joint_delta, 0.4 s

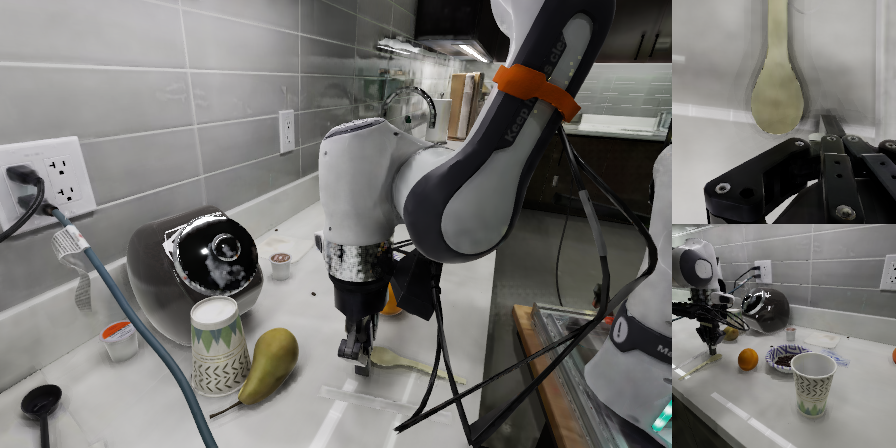R joints -7 9 21 -147 -4 150 24, 412 116 13, -9 1 -100, 9 100 0, 0. Camera 360 492 404, 23 -89 -40, -96 -26 2

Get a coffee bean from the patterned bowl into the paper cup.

R497404510458567447449525
